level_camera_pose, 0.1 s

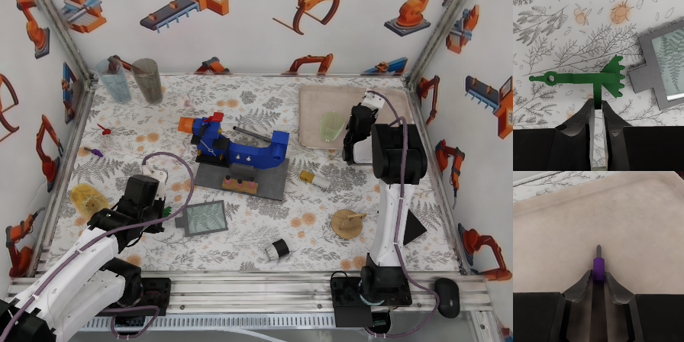R 374 934 735, 41 26 87, 90 1 -43, 11. L -251 899 354, 5 82 56, 99 4 -14, 7. Camera 954, 2 87 49, 100 -2 0
R594733434541526587590501457011 L437725339505582556599504486007

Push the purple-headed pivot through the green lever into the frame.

R594733434541527587590500457000 L444720344520571567593508464000
